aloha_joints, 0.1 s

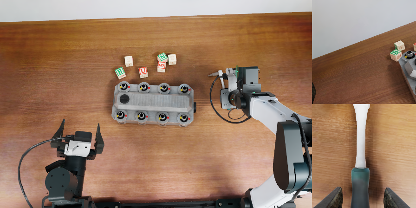R joints 0 102 51 -11 -4 -4, 386 -234 20, 45 7 -89, 10 -99 -2, 41. L joints 3 1 1 -5 6 20, 243 247 177, 99 -4 -9, -7 -94 -32, 92. Camera 34 25 892, 35 0 -94, -3 -100 -1
[0.048, 0.011, 0.022, -0.090, 0.098, 0.345, 1.00, 0.005, 1.781, 0.885, -0.198, -0.063, -0.066, 0.45]

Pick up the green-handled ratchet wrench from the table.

[0.048, 0.011, 0.022, -0.090, 0.098, 0.345, 1.00, 0.019, 1.783, 0.881, -0.192, -0.038, -0.060, 0.44]
